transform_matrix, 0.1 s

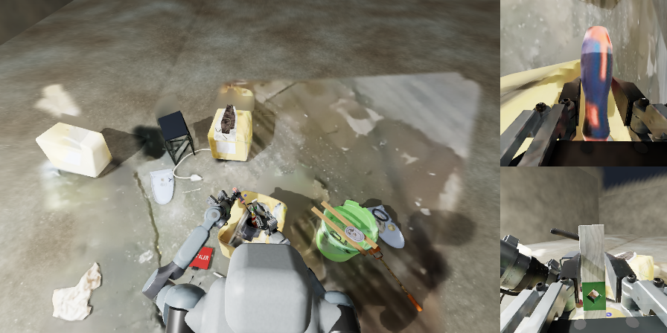R 464 23 507, 82 55 19, 56 -83 0, 26. L 610 124 354, 75 -30 -60, 38 -55 75, 31. Camera -57 26 1475, 62 3 -79, 4 -100 -1
right matrix: -0.157 0.557 0.816 0.464 -0.108 -0.831 0.546 0.023 0.982 -0.002 0.191 0.507; gripper: 0.026
left matrix: 0.550 0.376 0.746 0.610 0.780 -0.551 -0.298 0.124 0.299 0.745 -0.596 0.354; gripper: 0.031

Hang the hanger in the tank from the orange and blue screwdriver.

right matrix: -0.158 0.558 0.815 0.464 -0.108 -0.830 0.547 0.023 0.981 -0.002 0.192 0.507; gripper: 0.000
left matrix: 0.550 0.377 0.746 0.607 0.780 -0.551 -0.297 0.121 0.299 0.745 -0.597 0.354; gripper: 0.000
